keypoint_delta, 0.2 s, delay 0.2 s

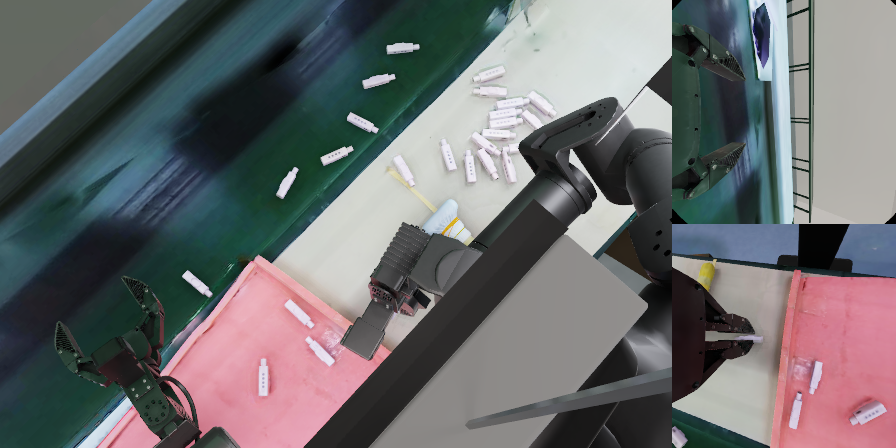R 97 1301 233, 8 100 -4, -85 9 52, 13. L -368 1226 232, -58 27 77, 80 -1 60, 108. Camera 1331, 0 96 27, 100 0 0

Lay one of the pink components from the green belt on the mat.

R499510499513498492488501507
